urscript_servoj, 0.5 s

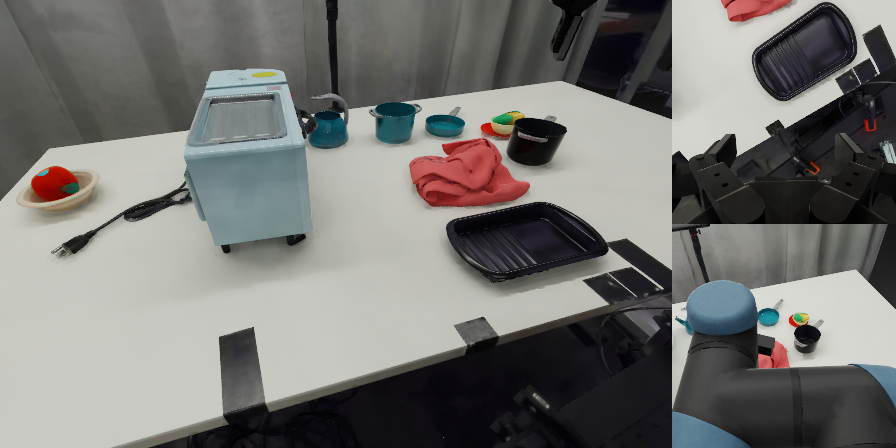R joints -204 -115 115 -92 -86 16, 358 2 333, 6 4 -100, -65 -76 -7, 85. Camera 147 380 416, 72 -29 -63, -40 -92 -4
servoj([-3.5680, -2.0017, 1.9985, -1.6079, -1.5077, 0.2830])
rq_move(0)

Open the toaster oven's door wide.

servoj([-3.4961, -1.6035, 1.8483, -1.8336, -1.1482, 0.1288])
